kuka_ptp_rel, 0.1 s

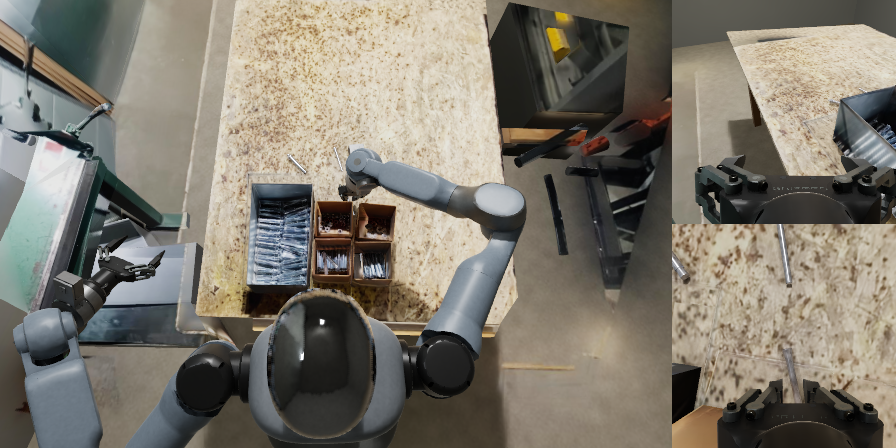R joints -156 -60 104 85 154 -35 57, 513 -77 16, 7 10 -99, 11 -99 -9, 21. L joints 130 -51 -111 -122 -53 34 51, 307 448 272, 77 -32 -56, -39 -92 -1, 103. Camera 21 -11 1248, 32 -2 -95, -3 -100 1

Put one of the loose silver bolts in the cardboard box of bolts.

R: PTP_REL {A1 1.09, A2 -0.38, A3 -2.05, A4 -0.17, A5 0.33, A6 0.37, A7 -1.78}
R: GRIP(14.2)
